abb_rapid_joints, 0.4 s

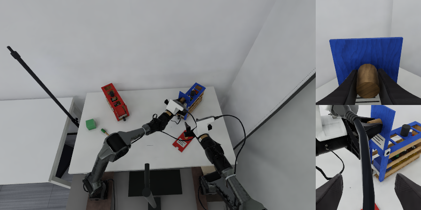R joints 17 44 -27 -3 12 4, 264 -219 234, 88 24 -42, 26 -97 0, 60. L joints -53 124 -92 -23 -25 19, 425 -187 211, 74 -66 -11, -67 -74 -2, 22. Camera -150 -37 1032, 56 -1 -83, -4 -100 -2
T_ROB_R: MoveAbsJ [16.9,44.3,-27.3,-3.2,11.8,3.8], vmax, fine, tool0;
T_ROB_R: g_MoveTo 59.8;
T_ROB_L: MoveAbsJ [-53.1,124.4,-91.9,-22.5,-24.7,18.5], vmax, fine, tool0;
T_ROB_L: g_MoveTo 21.8;

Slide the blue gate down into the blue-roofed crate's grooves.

T_ROB_R: g_MoveTo 59.7;
T_ROB_L: MoveAbsJ [-53.1,124.0,-92.3,-22.1,-24.7,17.9], vmax, fine, tool0;
T_ROB_L: g_MoveTo 0.0;
